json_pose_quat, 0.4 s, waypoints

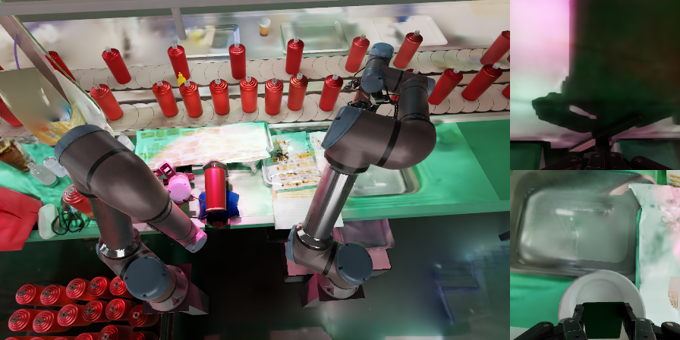R 609 -503 154, -14 -1 -99, -9 100 0, 45. L 453 299 20, 63 24 -74, -23 97 12, 0. Camera -171 -8 1072, 52 -2 -86, -6 -100 -1
{"right": {"position": [0.609, -0.503, 0.154], "rotation": [0.072, 0.045, -0.996, 0.002], "gripper": 0.045}, "left": {"position": [0.453, 0.299, 0.020], "rotation": [0.351, -0.087, 0.927, 0.095], "gripper": 0.000}}

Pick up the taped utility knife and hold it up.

{"right": {"rotation": [0.073, 0.045, -0.996, 0.002], "gripper": 0.005}, "left": {"position": [0.439, 0.299, 0.019], "rotation": [0.320, -0.092, 0.939, 0.088]}}
